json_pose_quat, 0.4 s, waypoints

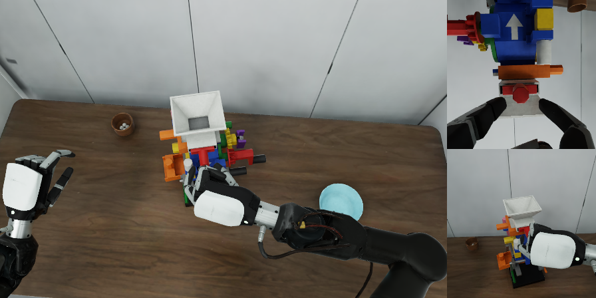R 396 6 296, 93 29 -23, -29 96 3, 37, tips -6 128 181, -7 183 178, -16 123 108, -30 128 112, -51 130 118. L 407 321 246, 67 -45 -59, 54 -25 80, 29, tips 46 138 168, 44 184 164, 39 129 100, 54 131 101, 76 130 103. Camera 102 -56 1005, 44 4 -90, 8 -100 0
{"right": {"position": [0.396, 0.006, 0.296], "rotation": [0.611, -0.106, 0.778, 0.103], "gripper": 0.037, "thumb": [-0.006, 0.128, 0.181], "index": [-0.007, 0.183, 0.178], "middle": [-0.016, 0.123, 0.108], "ring": [-0.030, 0.128, 0.112], "little": [-0.051, 0.130, 0.118]}, "left": {"position": [0.407, 0.321, 0.246], "rotation": [0.410, 0.766, 0.456, 0.194], "gripper": 0.029, "thumb": [0.046, 0.138, 0.168], "index": [0.044, 0.184, 0.164], "middle": [0.039, 0.129, 0.100], "ring": [0.054, 0.131, 0.101], "little": [0.076, 0.130, 0.103]}}

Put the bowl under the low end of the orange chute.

{"right": {"position": [0.385, 0.000, 0.298], "rotation": [0.609, -0.103, 0.780, 0.100], "gripper": 0.044, "thumb": [-0.005, 0.129, 0.181]}, "left": {"gripper": 0.035}}
